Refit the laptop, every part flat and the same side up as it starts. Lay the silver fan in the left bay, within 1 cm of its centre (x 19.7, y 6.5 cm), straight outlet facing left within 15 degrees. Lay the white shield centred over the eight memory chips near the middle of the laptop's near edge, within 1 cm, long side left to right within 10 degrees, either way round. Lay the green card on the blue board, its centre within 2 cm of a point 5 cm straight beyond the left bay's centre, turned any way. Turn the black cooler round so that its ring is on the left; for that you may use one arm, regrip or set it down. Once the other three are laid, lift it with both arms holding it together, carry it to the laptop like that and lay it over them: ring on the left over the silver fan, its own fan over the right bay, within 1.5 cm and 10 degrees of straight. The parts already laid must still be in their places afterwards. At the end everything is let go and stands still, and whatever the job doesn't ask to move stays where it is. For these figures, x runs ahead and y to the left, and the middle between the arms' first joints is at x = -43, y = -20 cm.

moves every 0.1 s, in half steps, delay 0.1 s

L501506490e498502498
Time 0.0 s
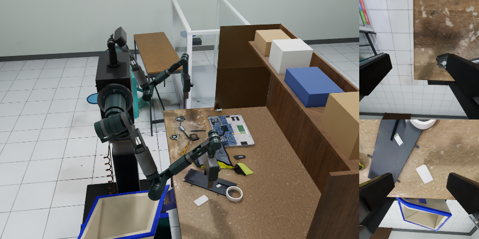C534 R534791544498600501513501401080e475774527 L511789752502600502514502401080e447773748

R496500501 L501518466502504502500e495506491
R496500501 L501536432503508505500e493510481
L498552399503510505500e488516472
L487562371503514506500e483518463
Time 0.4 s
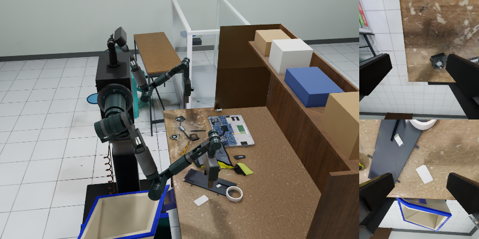C534 R535790544498600501513501401080e475774527 L512794741501600503510503401080e446775745

L476566349501518506500e482520457
L464564338500520502500e476520452
L449562327500520502500e475520450
L440552334496518501500e476516452
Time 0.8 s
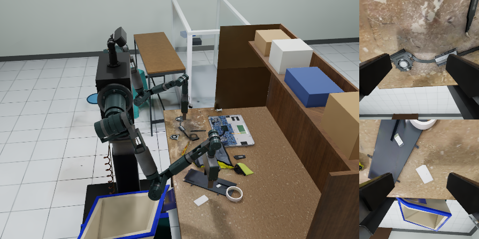C534 R534790544498600501513501401080e475774527 L507808708499600504497504400080e442779736

L434542348494518501500e476514456
L434532374496514501500e479510463
L445520404496510499500e484508470
L467510447e488504484
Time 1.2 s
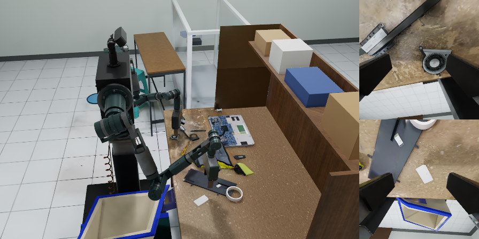C534 R534790544498600501513501401080e475774527 L495816677499600500485500401080e437781727

L486504482e497502495
L494502499
L498502502
hold
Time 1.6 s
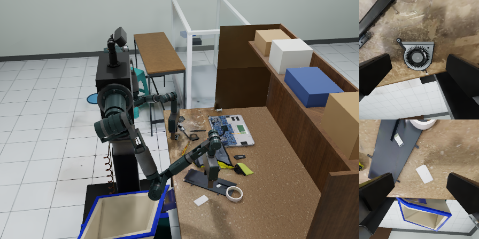C534 R534790544498600501513501401080e475774526 L492817672499600499483499401080e436782725

L497502504
L497502504
hold
R498518498500492500500e487506492
R491556489498470498500e460518470
R479596479497446495500e429528446
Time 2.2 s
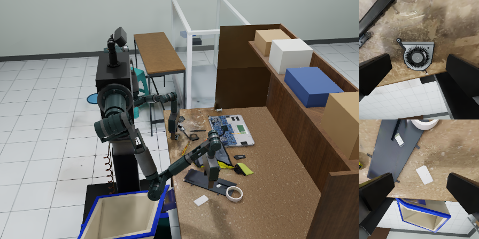C534 R535793544499600501520501402080e473775525 L492817672499600499484499401080e436782725

R465614477496436497500e412526435
R454606480498442500500e415518440
R463570487500464502500e443510460
R483528492498488502500e478502483
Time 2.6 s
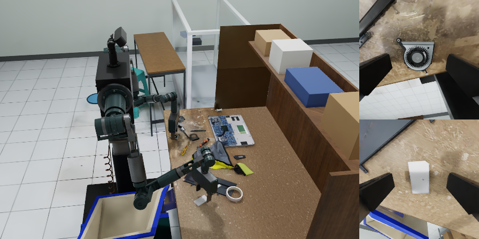C534 R528814540501600500558499419080e458780514 L492817672499600499484499401080e436782725

R496506497
hold
hold
hold
R500502498500498500492 L500504500500500500495
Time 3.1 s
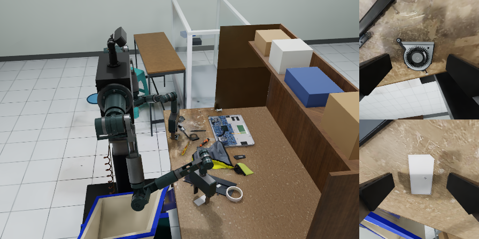C534 R527817539500600499561499421080e455780512 L492817672499600499484499401080e436782725

R500506498500498500492 L500506500500500500495
R498506498 L500506502
R498506498500500500487 L500506502500500500494
R500506498500500500487 L500506500500500500494
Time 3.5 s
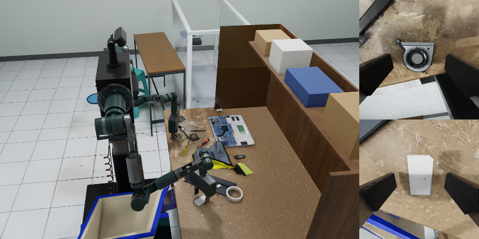C534 R527817539501600499561499421070e455780512 L492817672500600499484499401074e436782725

R500506498500500500495 L500506500
R500506498e500496486 L500506502
R498506498e500496484 L500506502
R498504498 L498506500
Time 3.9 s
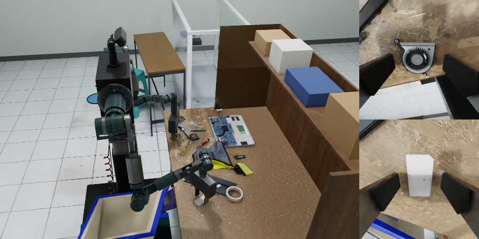C534 R527818539501600499561499421062e455780511 L492819672500600499484499401071e435782725

R500504498 L498504500
R500504498 L500504502
R500504500
R500506500 L500504500
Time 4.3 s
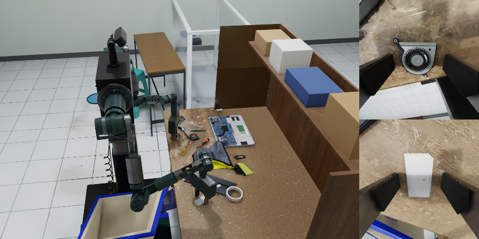C534 R527819538501600499561498421062e454779510 L492819672500600499484499401071e435782726

R500506500 L500506500
R500504500e500496486 L500506500
Re502494484
R499504496 L500502500
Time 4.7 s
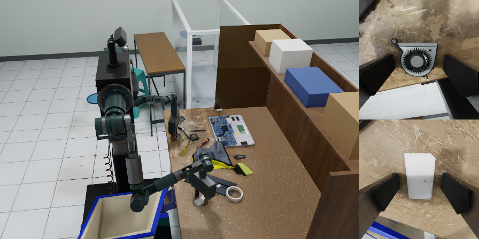C534 R527820539501600499561499421062e454779509 L492820672500600499484499401071e435782726

R500506498 L500504500
R500504500
hold
hold
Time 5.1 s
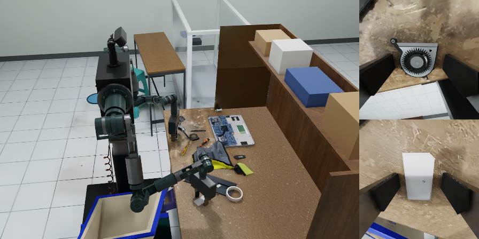C534 R527821538501600499561498421062e454779508 L492821672500600499484499401071e435783726

hold
R500502500 L500502500
R500504500 L500506500
R500502500500500500495 L500504502500498500495
R500500500500498500495 L500500502500498500495
R500502500500498500490 L500500500500500500490
R500502500500500500490 L500502498500500500490
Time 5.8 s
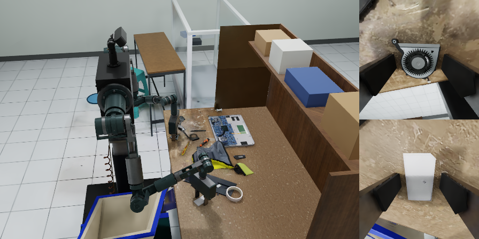C534 R527821539501600499562499421053e454779508 L492821673500600499485499401061e434783726

R500500500500500500490 L500502498500500500490
R500500500500500500490 L500500500500500500490
R500502500500500500490 L496502499500500500490
R500500498500500500490 L498498502500500500490
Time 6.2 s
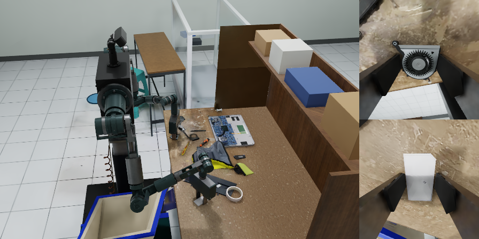C534 R527821539501600500561499421042e454779508 L492821673500600499485499401051e434783726

R500500500500500500490 L498498500500500500490
R500500500500500500490 L500498500500500500495
R500500500500500500495 L500500500500500500495
R500500500500500500495 L500500500500500500495
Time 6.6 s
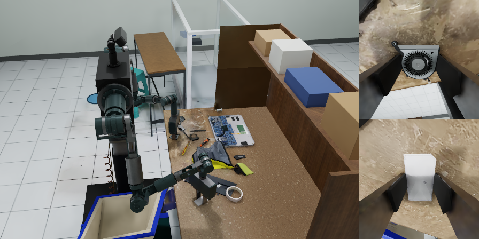C534 R527821539501600500561499421038e454779508 L492821673500600499485499401049e434783726

R500490500500500500495 L500490500500500500505
R500480500500500500505 L500480500
R502474500 L500474500
R502472500 L502472498
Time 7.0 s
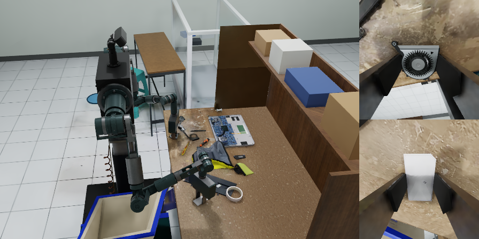C534 R526819539500600499562499421038e455779508 L491819673500600500485500401049e435783725

R502472500 L502472498
R502480500e512490486 L500482498
R502480500e512490484 L500482498
R500474498 L500476500
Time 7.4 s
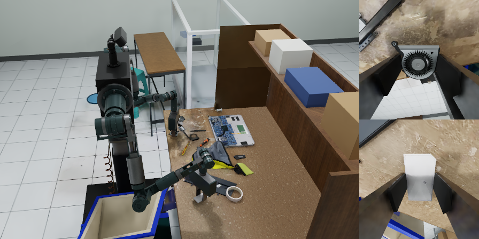C534 R527814538501600499561499421038e457777506 L492814673500600499485499401049e436782724

R502476500 L502476500
R502488500 L500488500
hold
hold
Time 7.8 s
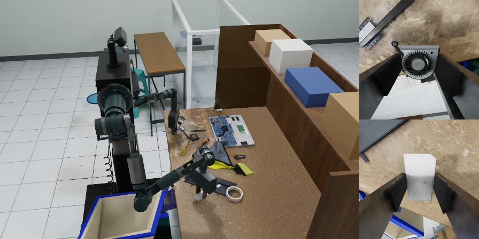C534 R527811538501600499562499422039e459777506 L492811673500600499485499401049e438781723

hold
L508502503500498500500e504498501
L523506509502488500500e514494504
L546510518506474499500e527488506
L569512530508464497500e539482509
L587514542508454497500e549476513
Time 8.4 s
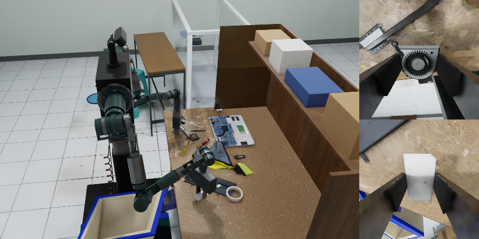C534 R527811539501600499562499422039e459777506 L498812676500600503498503400049e442779724

L600514552509446495500e554470516
L609510561507440495500e560464516
L614506570505434495500e562458517
L617498576505428495500e566450517
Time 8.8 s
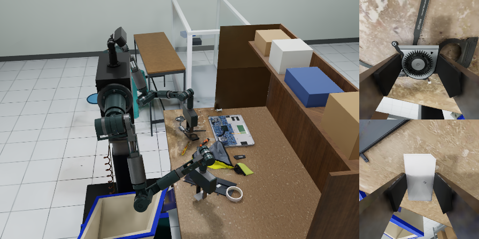C534 R527811539501600499562499422039e459777506 L520815687501600507541506409049e454772726

L614492580503426494500e566446517
L608486581501426494500e562442517
L598482578497426494500e557442514
L587478570495430493500e551442513
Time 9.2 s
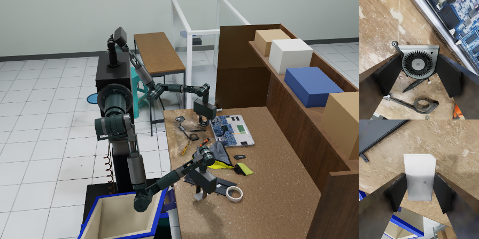C534 R527811539501600499562499422039e459777506 L544814703500600508584504446049e467761730

L576476563493434495500e549442513
L563476553492442497500e541446510
L553478544492450499500e535450507
L540480532492460499500e525460505
